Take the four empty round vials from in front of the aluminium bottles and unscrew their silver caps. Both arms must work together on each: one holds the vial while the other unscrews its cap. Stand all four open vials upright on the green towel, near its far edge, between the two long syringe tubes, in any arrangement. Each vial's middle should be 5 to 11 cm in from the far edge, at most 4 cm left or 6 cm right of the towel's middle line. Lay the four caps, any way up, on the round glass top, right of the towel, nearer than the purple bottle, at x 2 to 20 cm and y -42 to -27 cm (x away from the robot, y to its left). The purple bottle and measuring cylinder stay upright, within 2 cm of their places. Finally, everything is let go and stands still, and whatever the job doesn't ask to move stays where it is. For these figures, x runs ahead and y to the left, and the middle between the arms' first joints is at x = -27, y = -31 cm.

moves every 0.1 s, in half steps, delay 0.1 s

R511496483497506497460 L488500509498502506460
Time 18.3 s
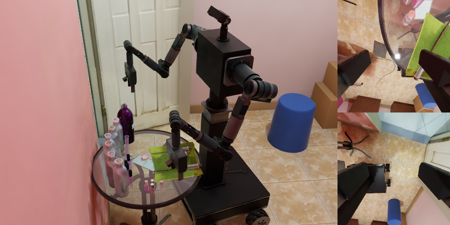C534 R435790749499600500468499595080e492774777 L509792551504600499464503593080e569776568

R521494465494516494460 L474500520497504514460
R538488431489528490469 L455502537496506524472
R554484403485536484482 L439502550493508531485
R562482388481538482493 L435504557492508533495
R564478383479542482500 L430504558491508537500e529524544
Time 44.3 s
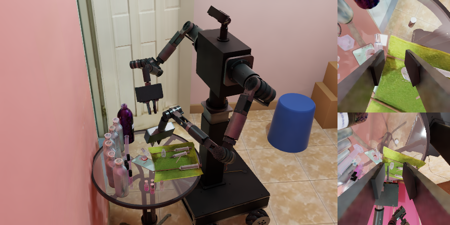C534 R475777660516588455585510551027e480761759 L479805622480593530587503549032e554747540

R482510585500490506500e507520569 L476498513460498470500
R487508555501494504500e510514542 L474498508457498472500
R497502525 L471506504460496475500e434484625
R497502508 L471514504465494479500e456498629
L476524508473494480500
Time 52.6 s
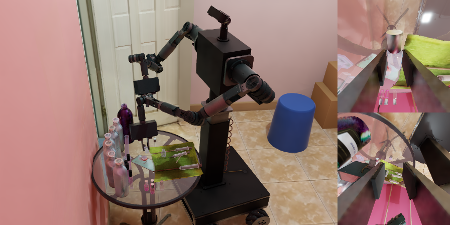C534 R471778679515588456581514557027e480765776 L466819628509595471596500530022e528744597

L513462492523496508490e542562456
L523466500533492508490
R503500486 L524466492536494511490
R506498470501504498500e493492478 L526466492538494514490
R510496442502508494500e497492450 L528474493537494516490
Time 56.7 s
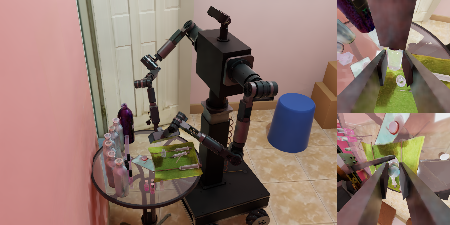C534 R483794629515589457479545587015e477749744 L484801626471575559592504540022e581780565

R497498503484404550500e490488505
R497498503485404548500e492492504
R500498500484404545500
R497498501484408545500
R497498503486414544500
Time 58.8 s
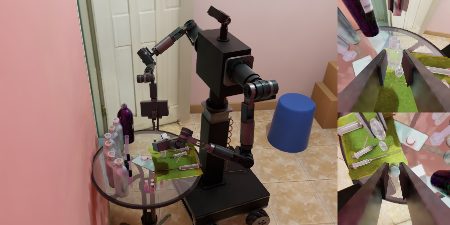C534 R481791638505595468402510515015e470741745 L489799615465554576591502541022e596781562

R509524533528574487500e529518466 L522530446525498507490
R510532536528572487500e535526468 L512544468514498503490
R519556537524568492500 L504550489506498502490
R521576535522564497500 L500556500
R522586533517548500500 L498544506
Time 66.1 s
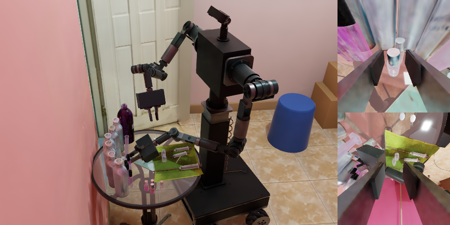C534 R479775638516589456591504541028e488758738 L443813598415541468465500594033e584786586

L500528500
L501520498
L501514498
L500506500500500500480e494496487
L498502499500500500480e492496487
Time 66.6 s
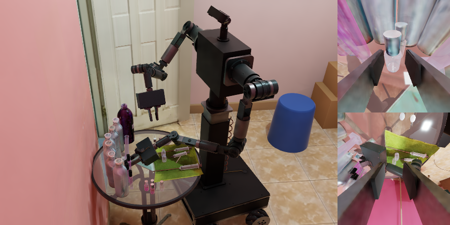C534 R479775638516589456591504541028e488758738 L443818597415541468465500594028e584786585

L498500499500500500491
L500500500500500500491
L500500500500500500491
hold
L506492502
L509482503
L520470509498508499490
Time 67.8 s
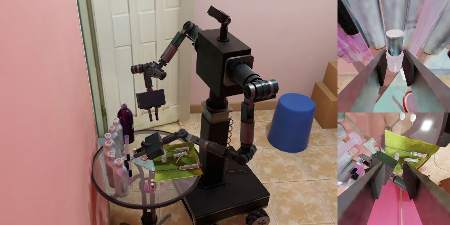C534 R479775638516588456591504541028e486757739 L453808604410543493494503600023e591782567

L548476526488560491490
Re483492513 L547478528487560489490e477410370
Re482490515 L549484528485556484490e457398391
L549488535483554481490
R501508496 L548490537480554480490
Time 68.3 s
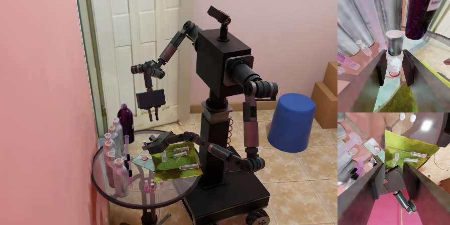C534 R479776638516589456591504541028e484756740 L467803615426556537550509586023e586761533

R505516493 L546490532478554477490
R507528486 L547488540483554477490
R509540480 L543486539483552481490e441476510
R509544480 L531488531488538485490e455494520
R509546480e501502504 L519488524493526489490
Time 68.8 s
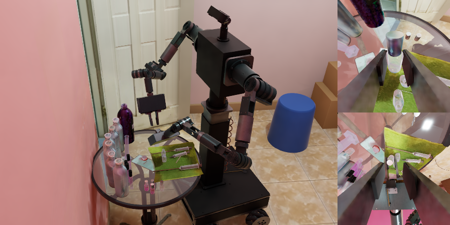C534 R479782635516588456591504540028e486757740 L482802624465576554587506549022e570745526

R508534484e494498506 L509494512495514496490
R505524491 L497496501e508532518
R502512494 Le513536517
L501500504
hold
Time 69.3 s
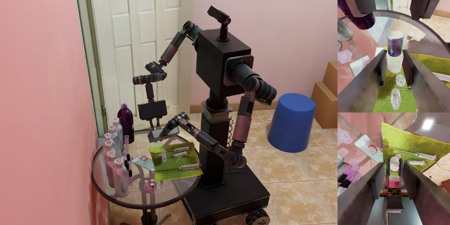C534 R481789631516588456591504541028e487758740 L483801627472579555591504541022e567748530

hold
hold
hold
hold
hold
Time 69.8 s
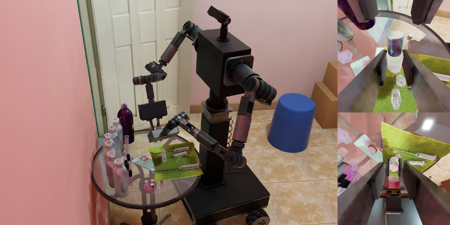C534 R481789631516588456591504541028e487758740 L483801627472579555591504541022e567748530

hold
R501502498
R501506496
R503512491498498499500
R506516489
R505518491
R505518491e493496502
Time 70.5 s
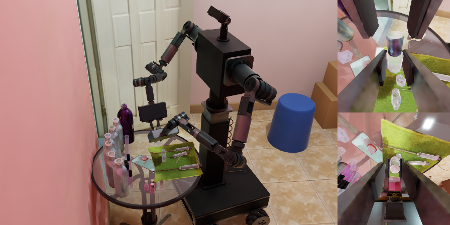C534 R481792630516588455591504541028e487758740 L483801627472579555591504541022e567748530

R505512493e490492505
R499506497
R501504498500500500482
R500502500500500500482
R500500500500500500494
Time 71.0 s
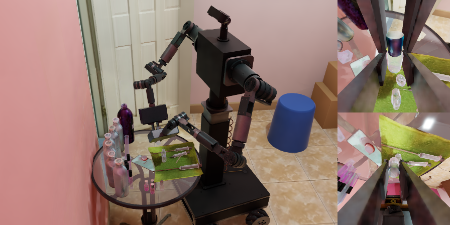C534 R482794628516588456591504542016e486757740 L483801626472579555591504541022e567748530

R501500498500500500495
R500502500496478511495e482488508
R500502500492454523504e474482512
R497502501486428538500
R497500501483408547500
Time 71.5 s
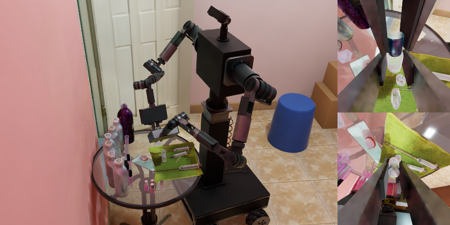C534 R482795628517588456575518563015e483755741 L484801626472579554591503541022e567748530

R497500503482406549500
R497500501482404549500
R497500501484404550500
R497498501482406549500e488488504
R499498504482404549500e492492505
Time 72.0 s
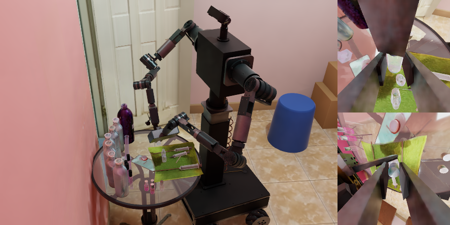C534 R482794628516588456479547586015e476748744 L483801626472579554591504541022e567748530

R499498502482404549500
R497498501482404549500
R497498501482404549500
R499498502483410547500
R497498503484416543500e495494502
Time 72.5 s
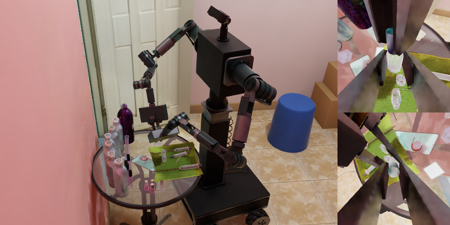C534 R482794628516588456405526517015e472744745 L484801626472579554591504541022e567748530

R497492503488438532500e499500502
R499488504493460521500
R497486509495476513500
R494480511498490506500
R495482509
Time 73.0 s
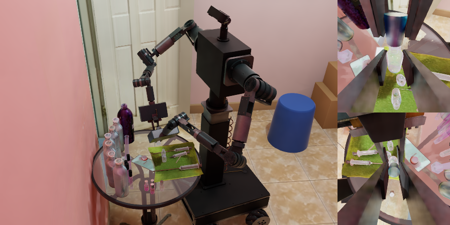C534 R482791630515588455404502472015e470742747 L483801626472579554591504541022e567748530

R495484507
R497492503
hold
hold
hold
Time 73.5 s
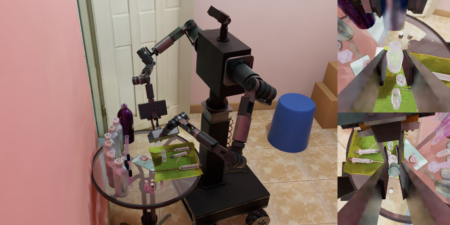C534 R481789631515588455404502471015e469741748 L483801626472579554591504541022e569748529

R497504508505512498500 L505498487508500503490
R496506516510524495500 L513498471513498505490
R493512531520544492500 L524500439524494509490e606524472
R489518543527564489500 L532500418536494513490e636516464
R487518546529570489500 L536508407539490514490
R489518549532574488500 L537506403539490514490
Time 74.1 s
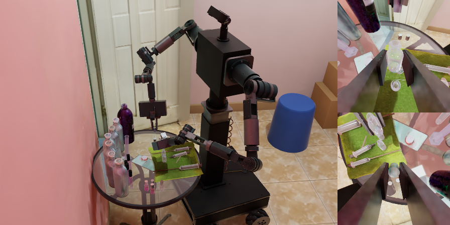C534 R478792640506594468402511514015e469741747 L489799614464560571590502544022e589751524

R490526550530574487500e520520480 L532522424529494508490
R491532548527572489500e526528482 L520536445521494507490
R497556548524568492500 L509548476511496504490
R495576549522566497500 L502560494
R498584542517550500500 L498550506
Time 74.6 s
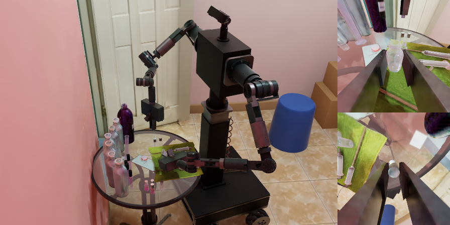C534 R475802653500600492437506577015e473745744 L494807599456541580587501549022e606754525

R499584532511536500500 L495542509e496534528
R501564520507520498500 L495528509e496526524
R502546507503506499500 L495518509
R502526501 L498512506
R502512501 L499506502
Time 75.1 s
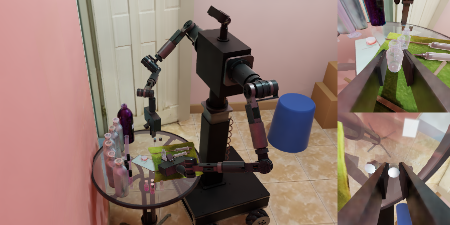C534 R475820659499600500457500590015e478752745 L493816601456541580587500549022e605761530

R500506500500500500514 L499502502502500501514
R502502501502500501511 L499502502502500501510
hold
hold
hold
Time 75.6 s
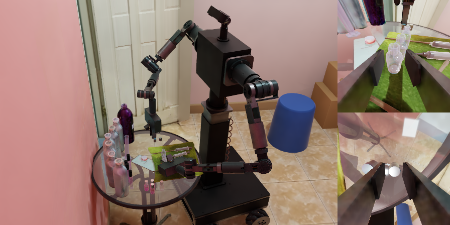C534 R475821659499600500457500590027e478752745 L493817601456540580588500548033e605761530

hold
R500490500 L505492493
R500480500 L507482488
R499464497498502499500 L509470476
R499452496498506499500 L510458467
R500448489496520494500 L485456465498494499500
R502448482493532489500 L461458467498490499500
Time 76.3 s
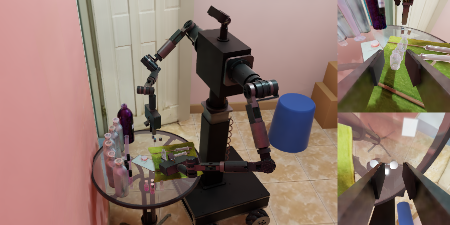C534 R475813659501600500461501592027e477750744 L494809596455540580587500549033e608757527

R503452475493544485500 L438472482500474500500
R504454472493554483500 L423486495500456500500e502510507
R506454472492556482500 L426498509500450500500e496502501
R506454470490556481500 L426504516500446500500
R505456470492556482500 L432508518501446498500
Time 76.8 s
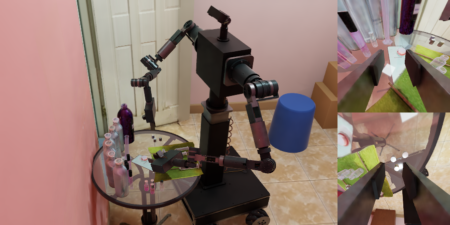C534 R476799652513599489509510599027e478751742 L475805592430542558564500577033e606759530

R504456472492554482500 L412498519503436503500e533698767
R506454472492554482500e522520491 L402502513505420504500e515694857
R506456472492556482500e525522490 L404510508506412500500e483636898
R506454470490556481500 L417522512507412498500e457560899
R505454470490554481500 L428526523508418496500e434488865
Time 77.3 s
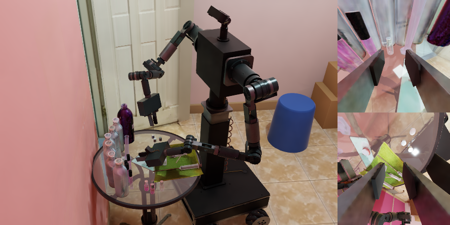C534 R478787645519594471561511578027e483755740 L456806596410540518522504598033e606786578

R506458472492552482500 L440528529508440496500e438470713
R505460474493550483500 L449528530507460498500e446480578
R503470480494536487500 L466518517502484501500
R505480487496522492500 L483512507
R502492494499510497500e494498506 L492506497e494504481
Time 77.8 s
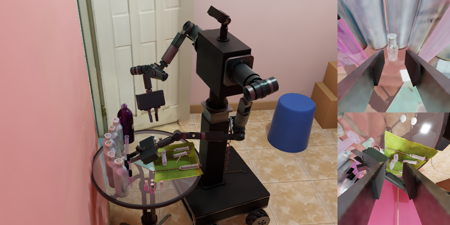C534 R479777638517589457590504544027e489758738 L444813600410541485483501599033e595785618

Re488496509 Le499506480
hold
hold
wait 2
L496502501
L492506499500498500500
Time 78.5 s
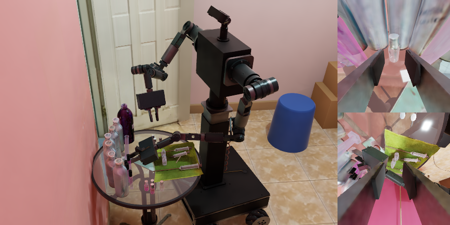C534 R479776638516588456591504542027e488758738 L443814599410541484483501599033e594785615

L489512496
L482514496e483508458
L481512495e481510442
L479510494
L481510495
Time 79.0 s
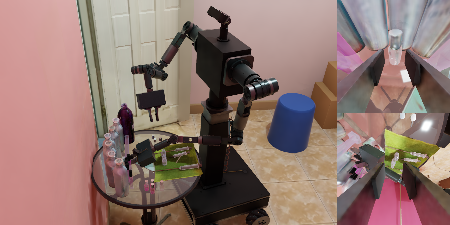C534 R479776638516588456591504542027e488758738 L439817598410541484482501598033e590786610

L482510498e479502463
L486508497e484504450
L491504497
L496502499500500500480
L498500499500498500480e493502459
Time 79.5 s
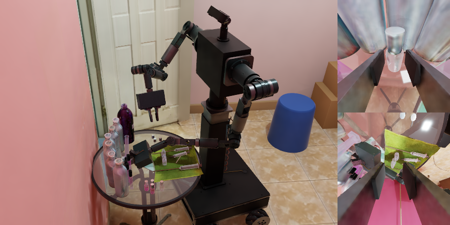C534 R479776638516588456591504542027e488758738 L435819597410541483482500598028e586786603

L500500500500500500491e495502460
L500500500498502499491
L500500500500500500491
hold
hold
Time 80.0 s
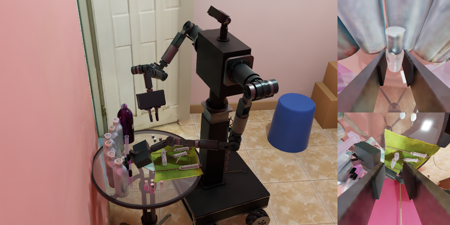C534 R479776638516588456591504542027e488758738 L435819598410541483482501598022e586786599

hold
L504492499
L510484502
L523472508498504499490
Re486494510 L534462512498510499490e524506428
Re483492513 L549462522496528499490e534500376
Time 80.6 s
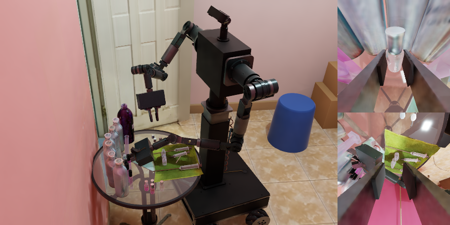C534 R479776638516588456591504542027e488758738 L439814598410542485484501599022e589786593

L561464531492544497490
L571468534491552495490
L576470538489556494490
L572474535486556491490
Re483492513 L568480535486556486490
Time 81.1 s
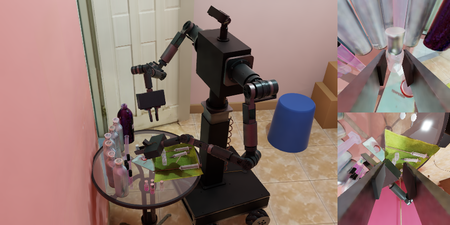C534 R479776638516588456591504542027e486757739 L457805609415547523529506596022e593777553

Re481490512 L561486533483552483490
L554490532477550481490e427390414
R501506496 L550490533476550478490e428412453
R505514493 L548488537478548477490
R507528486 L545488535480546480490
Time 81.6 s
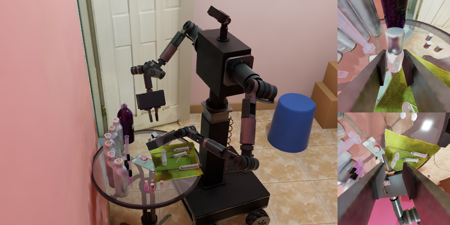C534 R479777637516588456591504542027e485756740 L474803620446568549573509568022e577750527

R509540480 L542488537482544481490e442482519
R510542478 L530490528488532485490e460502524
R510542478e499500504 L517492519493520491490
R508532484e494496506 L507496509497508497490
R505522493 L499498502e512534519
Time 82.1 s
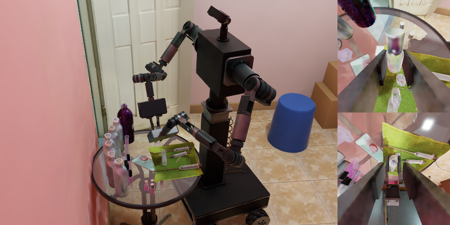C534 R481787632516588456591504542027e487758740 L483801627473581552591504542022e565746529

R501508496 Le513536517
L502502505
hold
hold
hold
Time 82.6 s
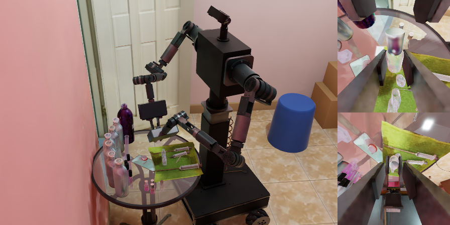C534 R481789631516588456591504542027e487758740 L483801627473580553591503542022e566749531

hold
hold
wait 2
R500506500498500499500
R501510498
R501516496497500497500
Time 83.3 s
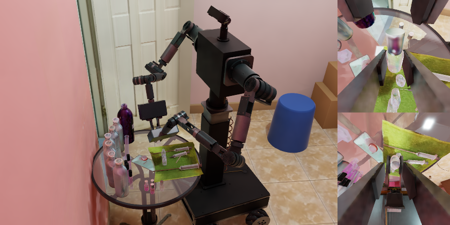C534 R481789631516588455591505541027e487758740 L483802627473581553591503542022e566749531

R502518494
R504520495
R505518493
R504512495e492494505
R501506496e487492506
